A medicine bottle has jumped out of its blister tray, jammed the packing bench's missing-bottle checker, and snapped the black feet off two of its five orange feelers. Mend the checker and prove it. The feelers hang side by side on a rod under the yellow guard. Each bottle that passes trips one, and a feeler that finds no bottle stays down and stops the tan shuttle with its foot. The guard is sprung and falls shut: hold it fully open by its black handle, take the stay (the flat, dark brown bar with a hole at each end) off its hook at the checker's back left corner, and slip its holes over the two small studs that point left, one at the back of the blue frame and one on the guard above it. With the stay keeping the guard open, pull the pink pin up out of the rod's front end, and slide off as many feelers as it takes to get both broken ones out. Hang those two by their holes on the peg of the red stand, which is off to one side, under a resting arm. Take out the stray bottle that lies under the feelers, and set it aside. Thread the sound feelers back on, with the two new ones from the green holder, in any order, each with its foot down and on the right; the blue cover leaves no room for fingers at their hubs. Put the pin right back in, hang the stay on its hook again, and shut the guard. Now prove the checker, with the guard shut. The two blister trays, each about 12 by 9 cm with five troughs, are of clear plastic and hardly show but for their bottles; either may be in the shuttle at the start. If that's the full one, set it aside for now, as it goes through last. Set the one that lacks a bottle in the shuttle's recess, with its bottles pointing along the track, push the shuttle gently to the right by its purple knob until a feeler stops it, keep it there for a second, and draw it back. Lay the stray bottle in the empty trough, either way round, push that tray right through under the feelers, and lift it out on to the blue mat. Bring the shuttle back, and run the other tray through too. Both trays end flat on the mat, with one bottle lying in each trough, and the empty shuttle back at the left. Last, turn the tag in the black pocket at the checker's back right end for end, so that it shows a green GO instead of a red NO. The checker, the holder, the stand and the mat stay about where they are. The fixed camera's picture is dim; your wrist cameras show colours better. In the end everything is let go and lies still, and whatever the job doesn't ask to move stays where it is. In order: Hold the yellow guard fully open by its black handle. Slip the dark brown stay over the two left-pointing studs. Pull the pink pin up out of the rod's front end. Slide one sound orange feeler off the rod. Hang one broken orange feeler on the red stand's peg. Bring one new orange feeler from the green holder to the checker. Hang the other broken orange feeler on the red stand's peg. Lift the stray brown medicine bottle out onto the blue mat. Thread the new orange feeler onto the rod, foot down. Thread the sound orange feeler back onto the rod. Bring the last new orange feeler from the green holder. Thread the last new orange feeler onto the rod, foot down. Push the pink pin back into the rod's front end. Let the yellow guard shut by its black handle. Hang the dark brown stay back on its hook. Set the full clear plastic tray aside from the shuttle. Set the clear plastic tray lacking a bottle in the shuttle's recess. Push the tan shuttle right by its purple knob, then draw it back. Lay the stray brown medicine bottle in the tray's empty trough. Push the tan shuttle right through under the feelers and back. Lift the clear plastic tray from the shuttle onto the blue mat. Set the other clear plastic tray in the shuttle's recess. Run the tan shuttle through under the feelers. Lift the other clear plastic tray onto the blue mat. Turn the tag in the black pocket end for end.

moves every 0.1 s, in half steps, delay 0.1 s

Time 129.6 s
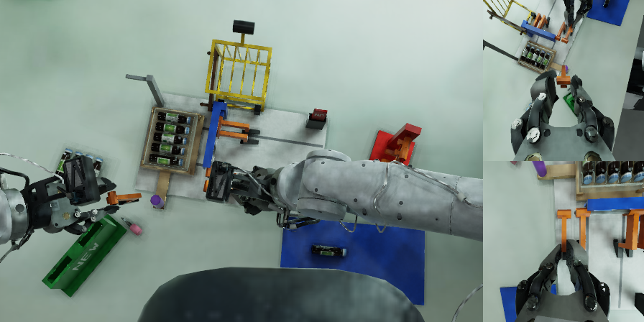C576 R496748293441580511519500598007e598657263 L448714286577559523521511403022e371637212

L545546509541576439490e539592636
L546548511542576436490e566616652
L533540501530560452490e560596618
L518532490517538473490e544564572
L505520496503512492490e517524525
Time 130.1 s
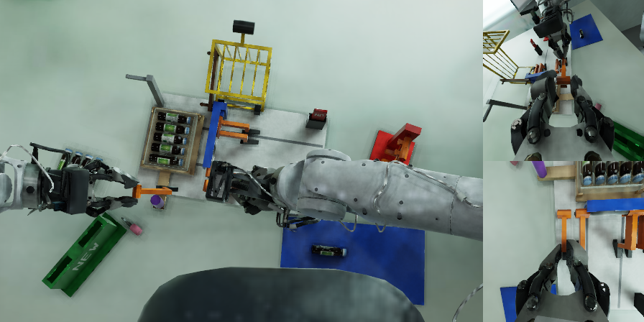C576 R496748293441580511519500598007e598657263 L456720288597526497488534407022e377651232

L497506499
L498504496
L498504496
L499504498
L499502498
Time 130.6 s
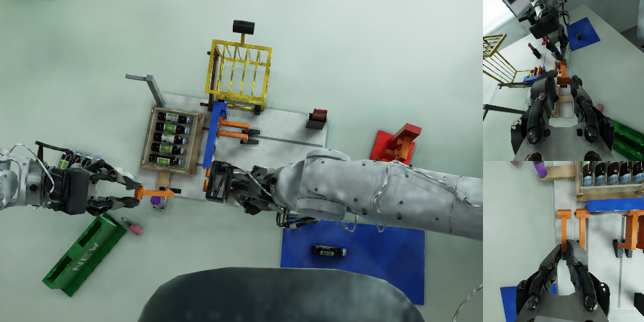C576 R496748293441580511519500598007e598657263 L456721288597524494486535407022e379653235

L500502496
L500502496
L498502496
L498504496
L498504496
L498502496
R501500506499498498493 L499502498
R502498510 L499502498
R503498523 L498504496
R505500526 L498504496
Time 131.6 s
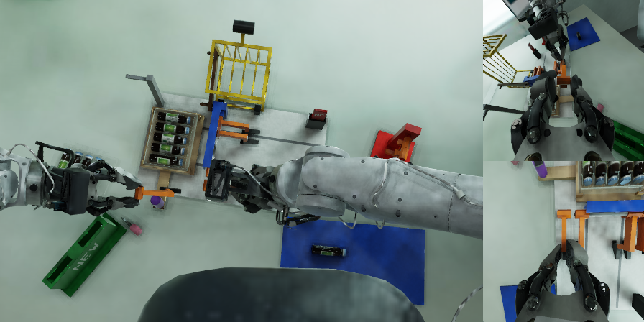C576 R496748294441580510517501598007e597657263 L456721288597524494486535407022e379653235

R508500538 L499502498
R509500546
R506500534 L500502496
R503500516 L500502496
L499502498
